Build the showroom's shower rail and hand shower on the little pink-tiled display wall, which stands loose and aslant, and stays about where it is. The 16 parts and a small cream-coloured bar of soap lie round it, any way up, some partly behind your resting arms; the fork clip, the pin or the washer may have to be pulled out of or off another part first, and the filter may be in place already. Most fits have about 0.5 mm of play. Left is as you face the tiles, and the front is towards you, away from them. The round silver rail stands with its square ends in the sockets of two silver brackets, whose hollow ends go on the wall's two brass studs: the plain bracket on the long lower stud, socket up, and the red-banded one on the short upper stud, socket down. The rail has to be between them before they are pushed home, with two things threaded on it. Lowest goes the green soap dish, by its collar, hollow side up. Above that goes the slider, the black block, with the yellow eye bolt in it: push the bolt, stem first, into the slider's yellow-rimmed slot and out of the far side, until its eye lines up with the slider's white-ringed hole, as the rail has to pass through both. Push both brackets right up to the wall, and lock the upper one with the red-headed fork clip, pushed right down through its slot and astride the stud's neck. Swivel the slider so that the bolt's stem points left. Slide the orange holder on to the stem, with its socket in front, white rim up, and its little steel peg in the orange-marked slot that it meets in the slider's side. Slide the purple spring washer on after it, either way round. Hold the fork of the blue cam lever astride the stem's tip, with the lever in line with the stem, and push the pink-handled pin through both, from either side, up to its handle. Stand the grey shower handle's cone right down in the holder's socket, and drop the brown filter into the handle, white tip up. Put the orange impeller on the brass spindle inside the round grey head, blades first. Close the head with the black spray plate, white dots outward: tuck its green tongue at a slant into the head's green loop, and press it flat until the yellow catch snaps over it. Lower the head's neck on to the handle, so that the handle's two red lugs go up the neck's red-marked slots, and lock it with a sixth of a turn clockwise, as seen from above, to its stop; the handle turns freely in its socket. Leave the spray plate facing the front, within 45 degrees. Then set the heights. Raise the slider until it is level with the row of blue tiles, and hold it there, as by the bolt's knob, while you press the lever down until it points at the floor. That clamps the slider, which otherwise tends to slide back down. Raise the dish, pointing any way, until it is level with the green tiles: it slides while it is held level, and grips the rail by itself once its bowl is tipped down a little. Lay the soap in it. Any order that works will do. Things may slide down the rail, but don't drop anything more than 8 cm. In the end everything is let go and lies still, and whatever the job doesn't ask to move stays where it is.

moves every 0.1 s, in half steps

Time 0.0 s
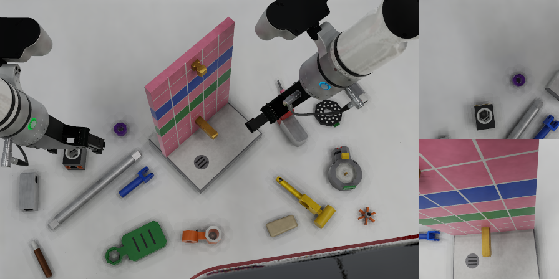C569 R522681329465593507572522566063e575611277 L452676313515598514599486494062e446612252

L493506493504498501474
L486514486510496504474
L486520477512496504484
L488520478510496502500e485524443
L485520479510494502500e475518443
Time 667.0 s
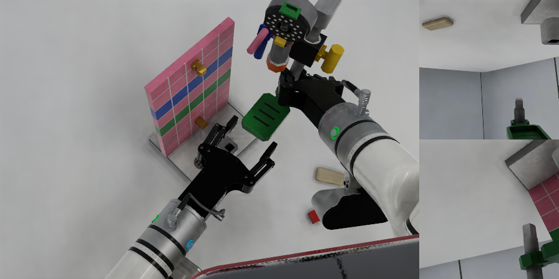C569 R529659336474558577404479483016e599618252 L516664315559515579420500560058e439620215

L506500511
L506500511
L504500511
L504500511
L505500509
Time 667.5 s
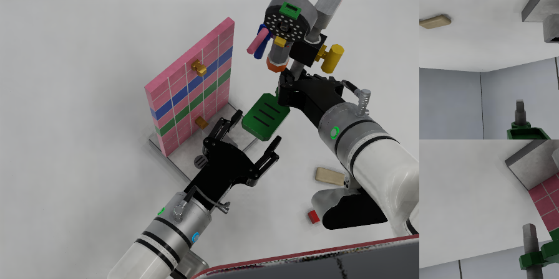C569 R529659336474558577404479483016e599618252 L518664317559515579420500560058e441620217

L503500509
L503500507
L501500506
L501500506
L501498506
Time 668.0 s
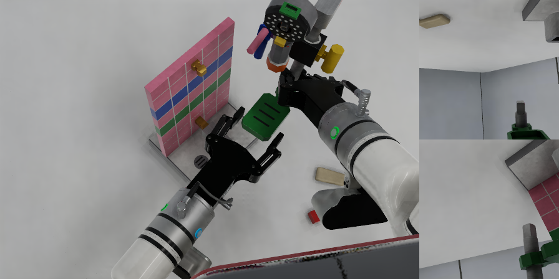C569 R529659336474558577404479483016e599618252 L518664318559515579420500560058e442621219

L503498505
L503500505e496498513
L501500506e495498515
L499500506
L499500506
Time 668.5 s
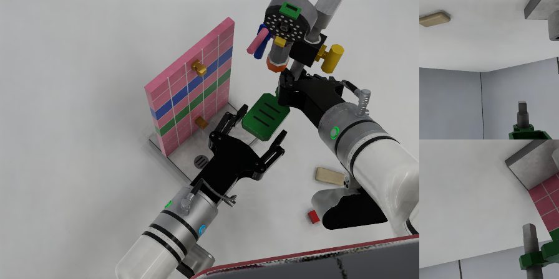C569 R529659336474558577404479483016e599618252 L519664319559515579420500560058e442621221

L499500506
L501498506
L501500506
L501498506
L501498504
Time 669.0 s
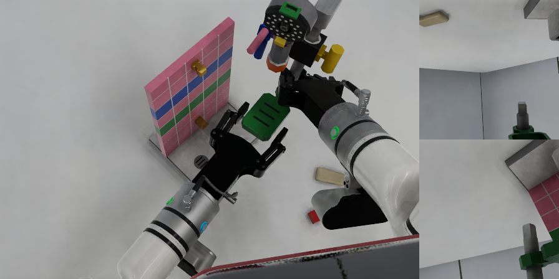C569 R529659336474558577404479483016e599618252 L520665320559515579420500560058e442621221

hold
hold
hold
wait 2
L498500500500498500460
L498500500500498500460
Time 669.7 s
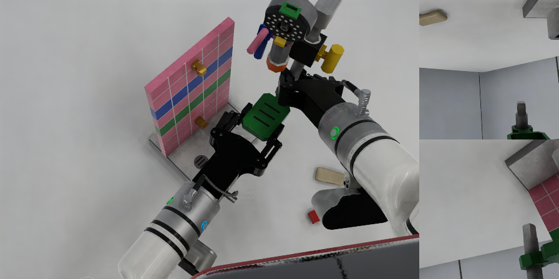C569 R529659336474558577404479483016e599618252 L520664320558515580419500559046e443621221

L500500500500500498460
L500500500500500498460
L500500500500500500460
hold
hold
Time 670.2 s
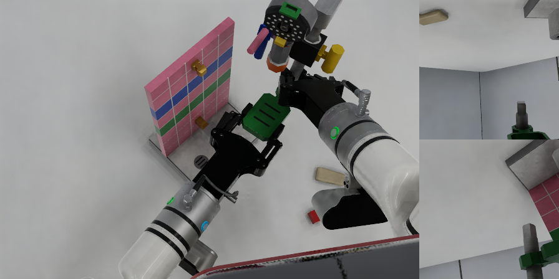C569 R529659336474558577404479483016e599618252 L520664320558515580419500559046e443621221

hold
hold
L500498500498500502490
L500496500495500505490
L500496500493500507490
L500496500493500505490
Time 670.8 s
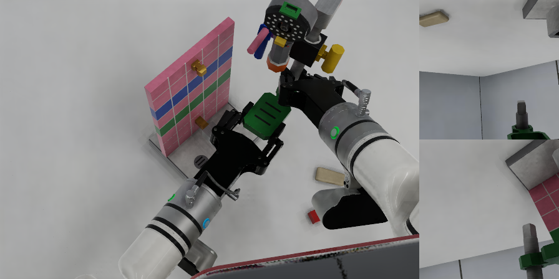C569 R529659336474558577404479484016e599618252 L520664320558519579419500559046e442621219

L500496500493500505490
L500496500493500507490
L498496500491500507490
L500498500493500505490
L500500500
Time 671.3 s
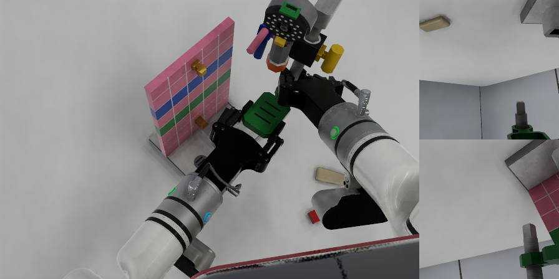C569 R529659336474558577404478483016e599618252 L520663321557526578419500559046e442621217

L500504500495500503490
L500504500495500503490
L500502498
hold
L500504498
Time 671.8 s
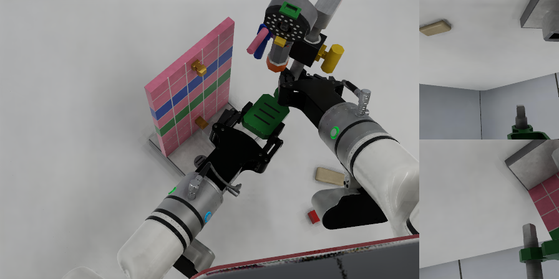C569 R529659336474558577404478483016e599618252 L520664320556529578419500559046e443621216

L500504498
L498506498
L500504498
L500506498
L500506498
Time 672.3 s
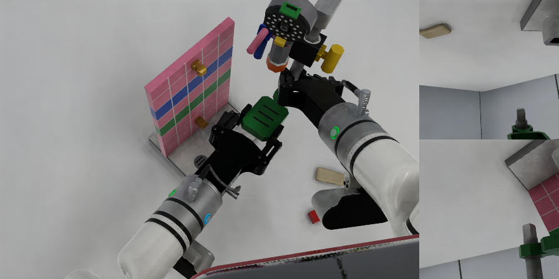C569 R529659336474558577404478483016e599618252 L520665320556529578419500559046e443621216

L500504500
L500504500
L498504498
L498506498
L498506498
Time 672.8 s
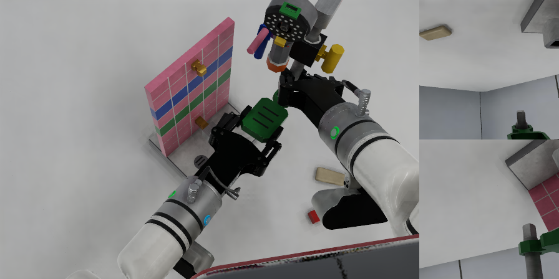C569 R529659336474558577404479483016e599618252 L519666320556528578419500559046e443621217

L498506498
L498506498
L498508498
L498506498
L498504500
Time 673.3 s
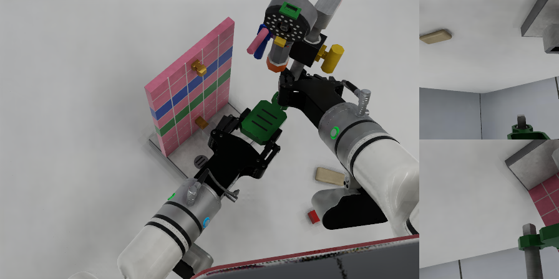C569 R529659336474558577404479483016e599618252 L519667320556528578419500559046e443621217

L498504500
L498506498
L498508498
L498508498
L500504498
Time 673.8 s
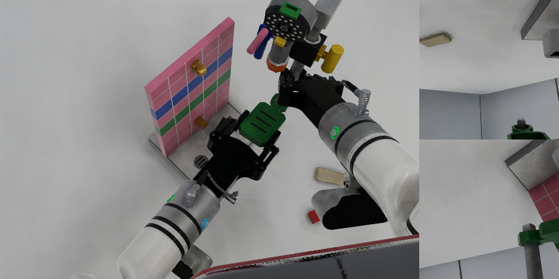C569 R529659336474558577404479483016e599618252 L519668319556529578419500559046e442621217

L500504498
L500504498
L500506500
L500504500
L500504498
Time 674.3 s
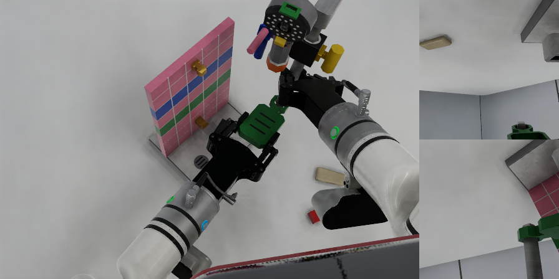C569 R529659336474558577404479483016e599618252 L519670319556529578419500559046e442621218

L500504498
L498506498
L500506498
L500506498
Le490498509
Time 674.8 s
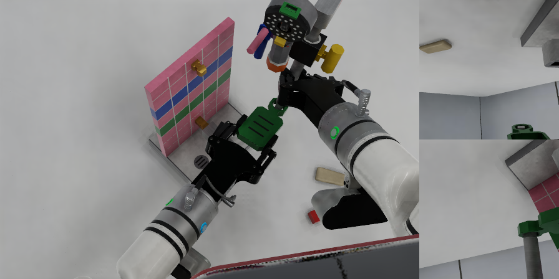C569 R529659336474558577404479483016e599618252 L519671319556529578419499559046e442621218

L500502500e490498509
L498504500
L498506498
L500506498
L500504498
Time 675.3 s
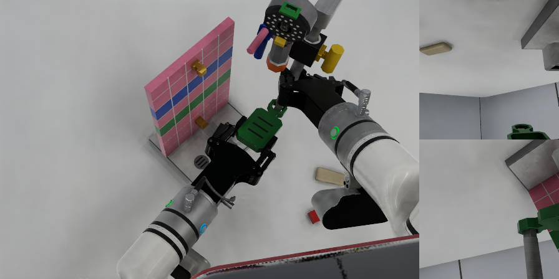C569 R529659336474558577404479483016e599618252 L518672318556529578419500559046e441621219

L500504498
L500504498
L500506498
L500504498
L500504498
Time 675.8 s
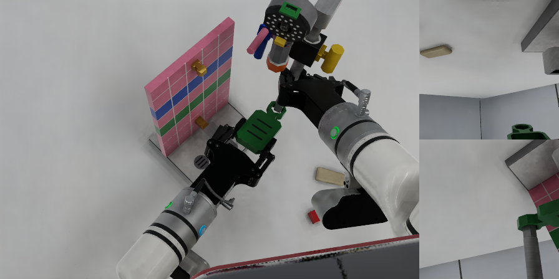C569 R529659336474558577404479483016e599618252 L518673318556529578419500559046e441621220

L500504498
L500506498
L500506498
L502504498
L502504498
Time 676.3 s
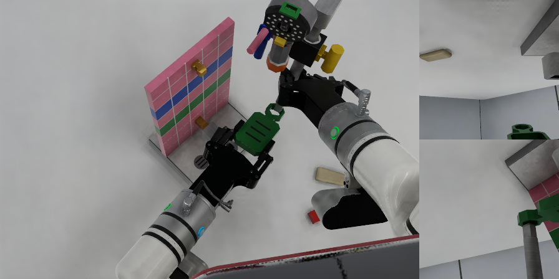C569 R529659336474558577404479483016e599618252 L517674318556529578419500559046e441621220

Le492498509
L502502498e492498511
L498504500
L498506500
L500506498
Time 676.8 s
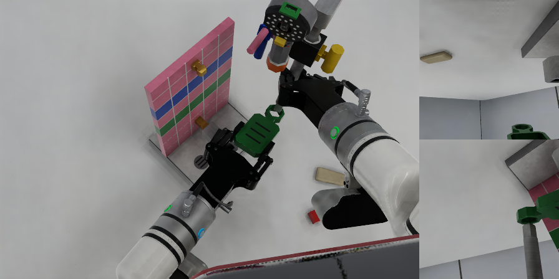C569 R529659336474558577404479483016e599618252 L517675318556529578419500559046e441620222

L500504498
L502506498
L502504498
L502502498
L502502498
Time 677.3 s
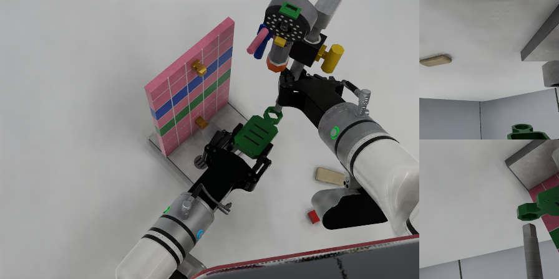C569 R529659336474558577404479483016e599618252 L517676317556529578419500559046e441620222

L502504498
L502506498
L504504499
L505504497
L505502497
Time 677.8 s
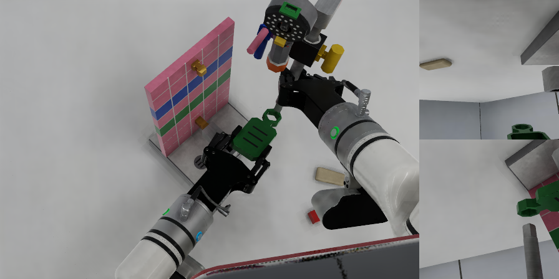C569 R529659336474558577404479483016e599618252 L517678317556529578419500559046e441620223

L502502498
L502502498e494498511
L504502499
hold
hold
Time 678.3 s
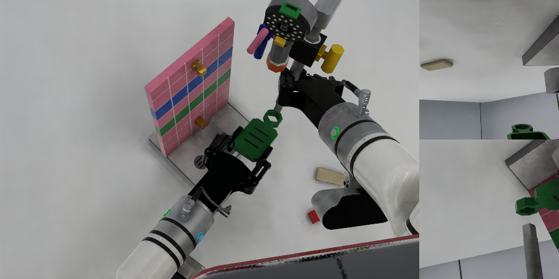C569 R529659336474558577404479483016e599618252 L517678317556529578419500559046e440620224

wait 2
L500500500491498492490
L500500500485494483490
L500498500477488470490
L502500498470484459490
L502498500466482450490
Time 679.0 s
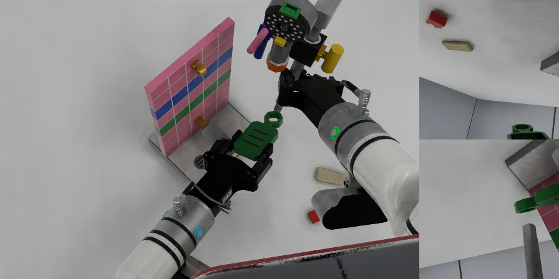C569 R529659336474558577404479483016e599618252 L518678317556529577418533547046e439620226

L498500502462480447490
L497500504460478447490
L500498502459478444490
L502496500459478442490
L500498500459478442490
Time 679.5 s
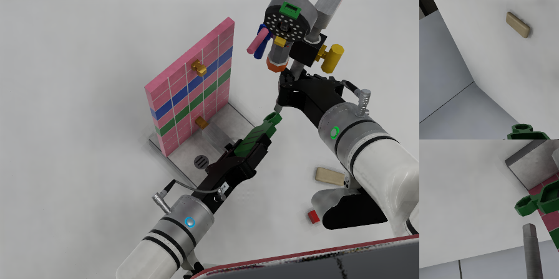C569 R529659336474558577404479483016e599618252 L517678317556530577444583509046e438619229

L500498500459480442490
L500498502461480445490
L497500504460478447490e500500500
L500500500459478444490e501502496
L502500498459478444490
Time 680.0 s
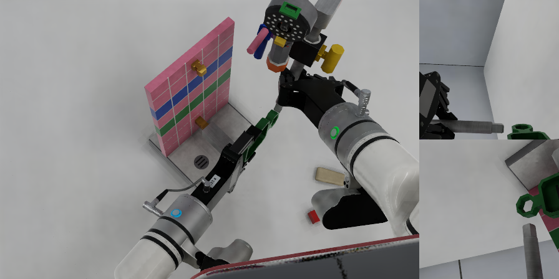C569 R529659336474558577404479483016e599618252 L517678317556530577496594466046e437618231

L504498499459480442490
L502496500461478443490
L498500502460478447490e500500498
L500500500459480444490
L502500500459480442490
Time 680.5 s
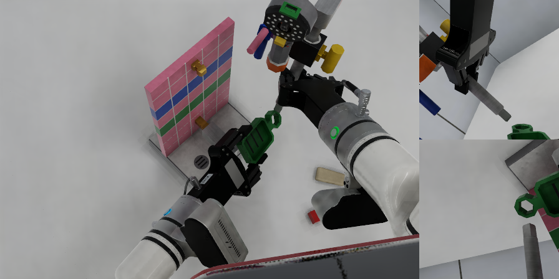C569 R529659336474558577404479483016e599618252 L517678317557530577550561439046e437617233

L500500502461478445490
L498500502461478445490e502504490
L500498500464482449490e502504486
L502502498469484458490
L502502498475488467490
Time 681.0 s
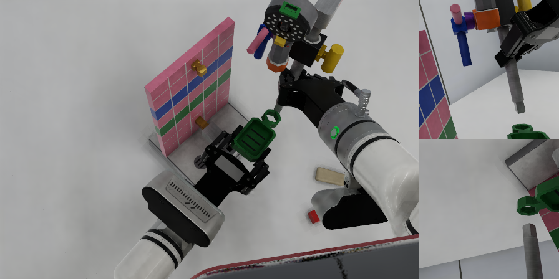C569 R529659336474558577404479483016e599618252 L517678317556529577578510439046e437617232

L504498499482490475490
L502498500492496488490
hold
hold
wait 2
L502496498
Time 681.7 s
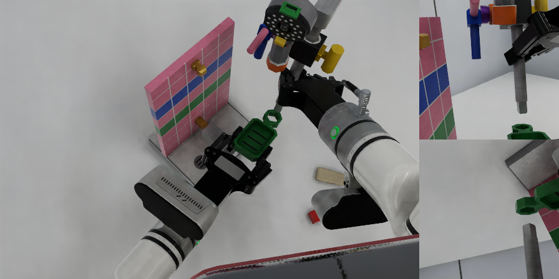C569 R529659336474558577404479483016e599618252 L517678317557529577581501441046e437617233

L502496498
L500496500
L500496502
L500496502
L500496500e503504484
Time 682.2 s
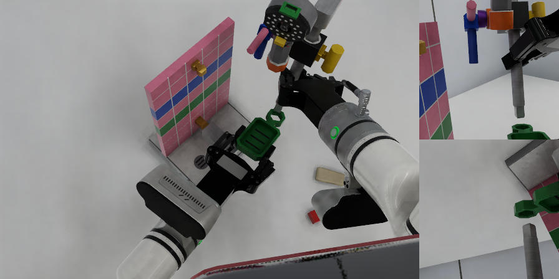C569 R529659336474558577404479483016e599618252 L518677317557529577580501441046e436617232

L498496502e503504482
L500496500
L504496501
L502496500
L502494500
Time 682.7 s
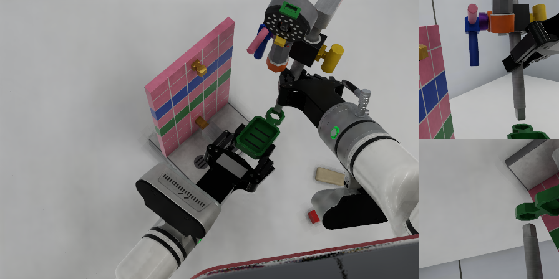C569 R529659336474558577404479483016e599618252 L518676317557529577580501440046e436618230

L502494502
L500496502
L498496502
L498496502
L498496502
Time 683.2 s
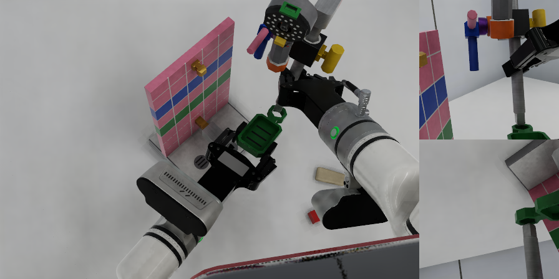C569 R529659336474558577404479483016e599618252 L518674317557529577580501440046e436618229

hold
L500498502
L500496502
L500496502
L498496502
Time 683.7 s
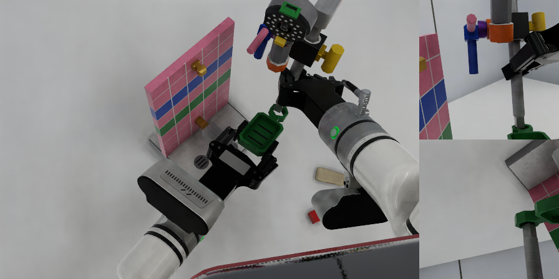C569 R529659336474558577404479483016e599618252 L519673317557529577580501440046e436618229

L498496502
L498496502
L500498502
L499496504
L500496502
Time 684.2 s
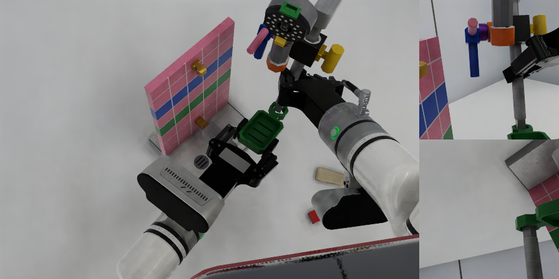C569 R529659336474558577404479483016e599618252 L519672318557529577580501441046e436618228

L500494502
L500496502
L498496502
L498496500
L498496502
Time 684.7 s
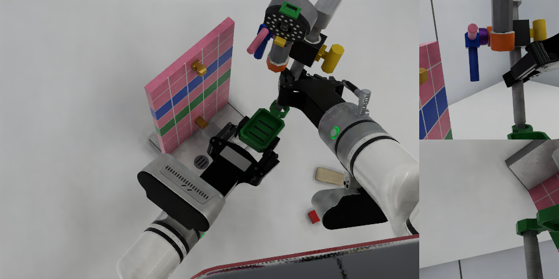C569 R529659336474558577404479483016e599618252 L519671318557529577580501440046e436618227

L500496502
L500496502
L500496502
L500496502
L500496502
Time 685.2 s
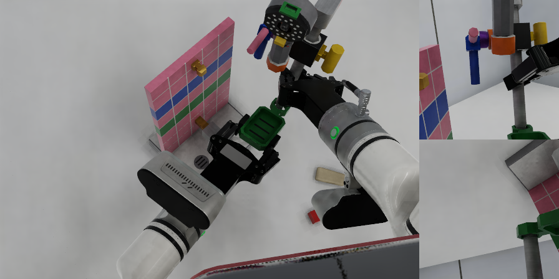C569 R529659336474558577404479483016e599618252 L519670318557529577580501441046e436618227

L500496502
L500496502
L500496502
L500496500
L500494500e497498508
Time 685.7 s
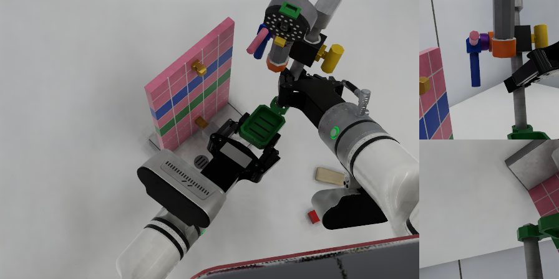C569 R529659336474558577404478483016e599618252 L519669319556530577581501441046e436618226

L502494502e497498508
L504492503
L504492503
L504492503
L504490503500498500490
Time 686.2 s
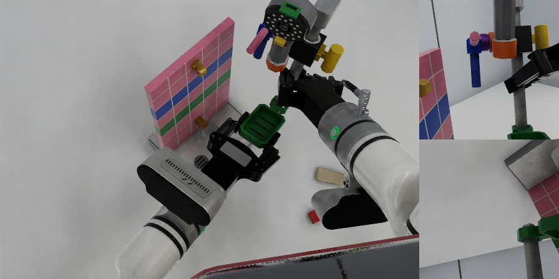C569 R529659336474558577404478483016e599618252 L519669319556530577580501441046e435618226

L504488503
L504494501
L502496500
L502494502
L502494502
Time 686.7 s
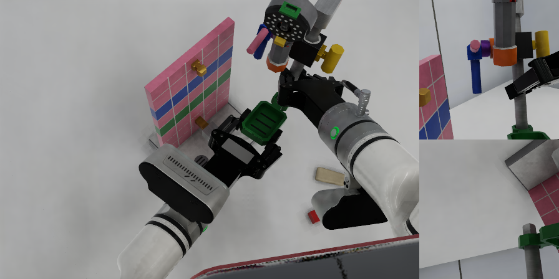C569 R529659336474558577404478483016e599618252 L519667319556530577581501441046e436619224

L502492502
L502494500
L502494500
L504494503e497498506
L504492503e497498508
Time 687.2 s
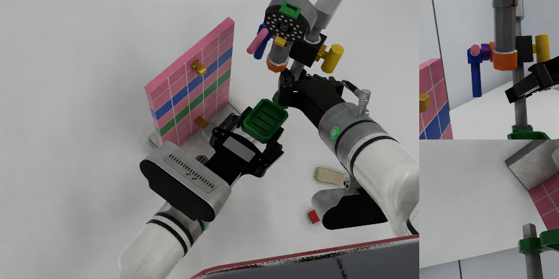C569 R529659336474558577404479484016e599618252 L520666320556530577581501441046e437619223

L502492502
L500494502
L500496502
L502496502
L502494502
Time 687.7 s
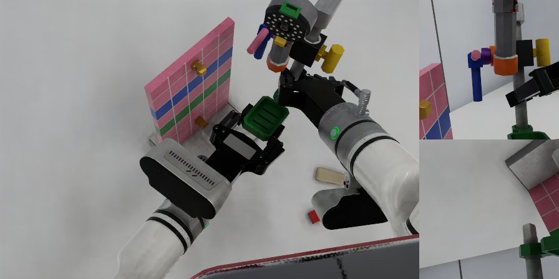C569 R529659336474558577404479484016e599618252 L520665320556530577581501441046e437619223

L502492500
L502494500e492496511
L502494502e489494518
L502494502
L502494502
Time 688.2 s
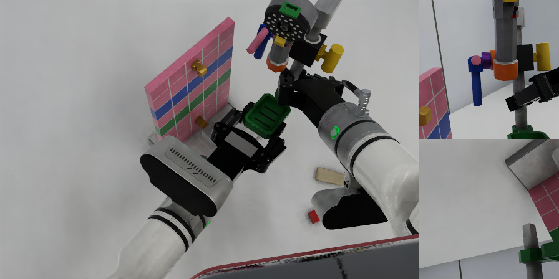C569 R529659336474558577404479483016e599618252 L520663320556530577581501441046e436618224

L502494502
L502494502
L502494500e489494514
L502494500e489494518
L500494502
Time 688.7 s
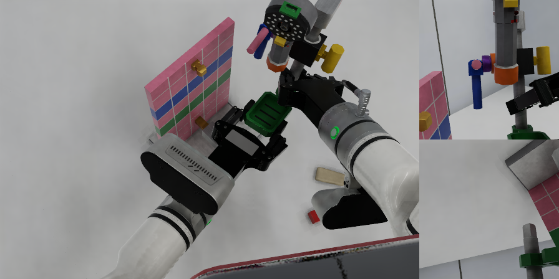C569 R529659336474558577404479483016e599618252 L520662321556530577581501441046e434618226

L502494502
L502494502
L502494502
L502494502
L500494502e491494515
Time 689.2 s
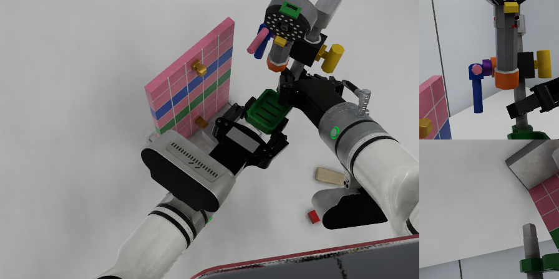C569 R529659336474558577404479484016e599618252 L521661321556530577581501441046e434617227

L502494500e489492516
L500494502
L502494502
L500496502
hold
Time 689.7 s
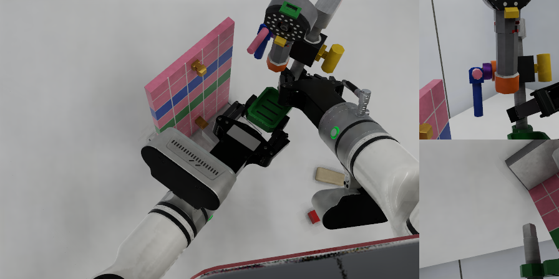C569 R529659336474558577404479484016e599618252 L521660321556530577581501441046e433616229

hold
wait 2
L500502500
L500504498503500496490
L500506498505500495490
L500506498509500497490
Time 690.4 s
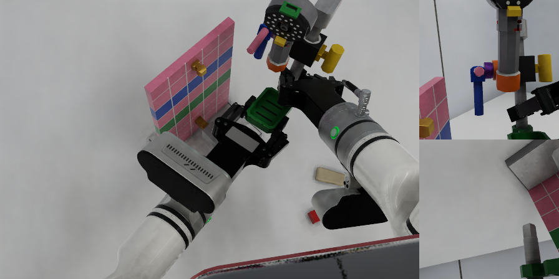C569 R529659336474558577404479483016e599618252 L521660321556527578581499442046e434617228

L500504498509500497490
L500502500509502497490
L500502500509502497490
L502502500508500499490
L502502500509500497490
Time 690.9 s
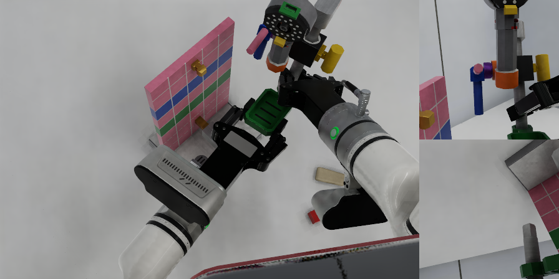C569 R529659336474558577404479483016e599618252 L520661321557520580581499442046e434616232

L502502500507500497490
L500504500506500499490
hold
hold
hold
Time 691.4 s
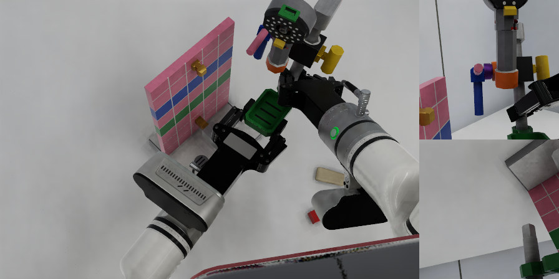C569 R529659336474558577404479483016e599618252 L520662321557517580581500442046e435616234

hold
L500500500500500500514
L500500500500500500514
L500500500500500500512
hold
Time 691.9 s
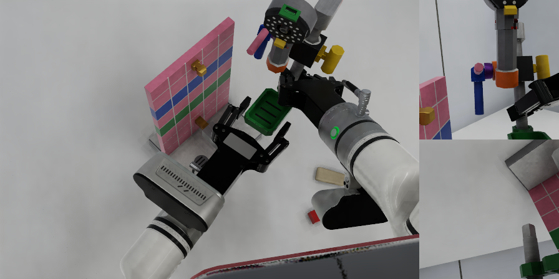C569 R529659336474558577404478484016e599618252 L520662321557517580581501442058e435616233

hold
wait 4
L497498493
L492498487
L487500484
L486498486
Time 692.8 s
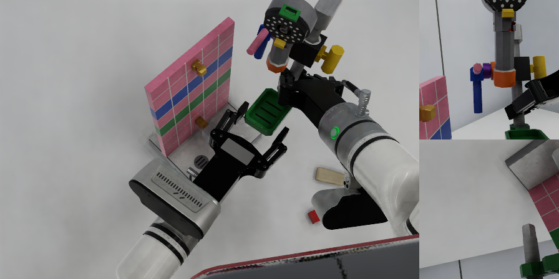C569 R529659336474558577404479484016e599618252 L519661318558517580581500442058e434616232

L488498488
L488498488e492502474
L488498490e494502473
L491500492
L493500493
